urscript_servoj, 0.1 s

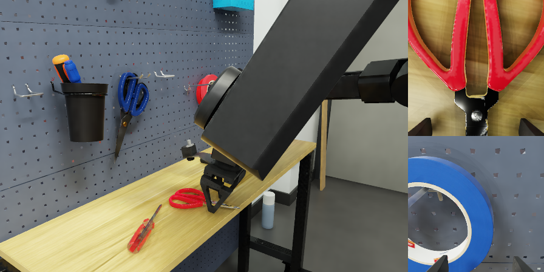R joints -18 25 8 -64 -24 11 -3, 585 -342 193, 99 12 -9, 12 -99 0, 44. L joints 27 -18 -68 84 68 74 -40, 366 118 13, 21 7 -98, 32 -95 0, 61. Camera -44 625 348, 64 -72 -28, -75 -67 0
servoj([-0.3165, 0.4312, 0.1344, -1.1211, -0.4258, 0.1876, -0.0565]) # right
rq_move(143) # right
servoj([0.4654, -0.3088, -1.1804, 1.4634, 1.1922, 1.2942, -0.6938]) # left
rq_move(98) # left

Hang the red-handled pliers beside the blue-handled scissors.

rq_move(141) # right
servoj([0.4629, -0.3053, -1.1806, 1.4639, 1.1914, 1.2979, -0.6934]) # left
rq_move(96) # left
